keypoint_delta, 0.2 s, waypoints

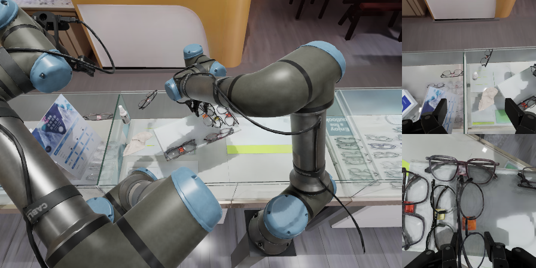R 1 860 720, 11 98 -17, -84 0 -54, 43. L -380 496 570, 0 87 49, 100 0 0, 88. Camera 916, 0 82 57, 100 0 0

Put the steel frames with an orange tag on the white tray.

R500515500466499479534500522
